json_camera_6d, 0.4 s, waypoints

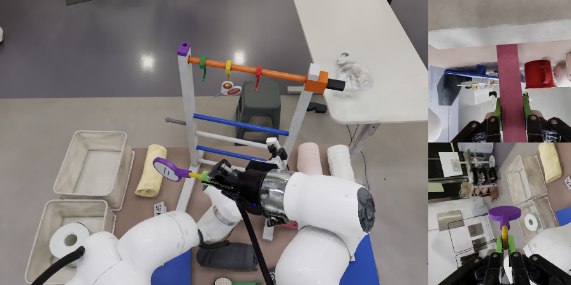R -15 81 740, -75 -8 66, 44 68 59, 10. L 272 262 1177, 85 40 34, 17 -82 55, 29. Camera 1233, 0 -55 -84
{"right": {"position": [-0.015, 0.081, 0.740], "rotation": [0.496, -0.730, 0.471, 0.441, 0.679, 0.587], "gripper": 0.010}, "left": {"position": [0.272, 0.262, 1.177], "rotation": [-0.500, 0.406, 0.765, 0.169, -0.820, 0.546], "gripper": 0.029}}

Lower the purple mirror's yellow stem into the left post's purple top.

{"right": {"position": [-0.015, 0.081, 0.740], "rotation": [0.496, -0.730, 0.471, 0.441, 0.679, 0.587], "gripper": 0.000}, "left": {"position": [0.272, 0.267, 1.186], "rotation": [-0.498, 0.405, 0.767, 0.168, -0.822, 0.544], "gripper": 0.000}}
